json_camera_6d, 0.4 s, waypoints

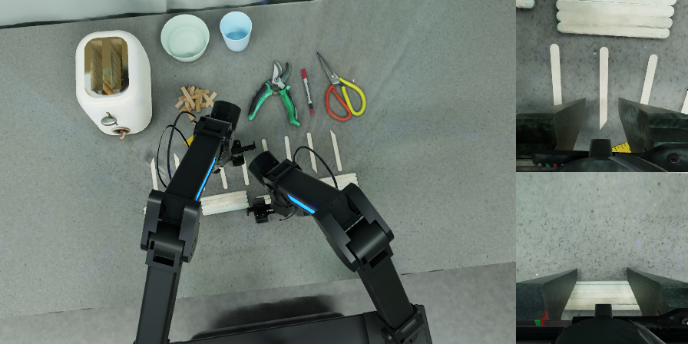R 62 105 1313, 2 38 93, -99 16 -4, 65. L -89 -19 1324, 0 23 97, -97 22 -5, 35. Camera 1317, 0 -22 -97
{"right": {"position": [0.062, 0.105, 1.313], "rotation": [0.159, 0.912, -0.378, -0.987, 0.156, -0.039], "gripper": 0.065}, "left": {"position": [-0.089, -0.019, 1.324], "rotation": [0.228, 0.948, -0.222, -0.974, 0.221, -0.054], "gripper": 0.035}}

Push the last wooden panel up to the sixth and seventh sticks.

{"right": {"position": [0.058, 0.088, 1.317], "rotation": [0.160, 0.915, -0.371, -0.987, 0.156, -0.042], "gripper": 0.065}, "left": {"position": [-0.089, -0.019, 1.324], "rotation": [0.228, 0.948, -0.222, -0.974, 0.221, -0.053], "gripper": 0.034}}
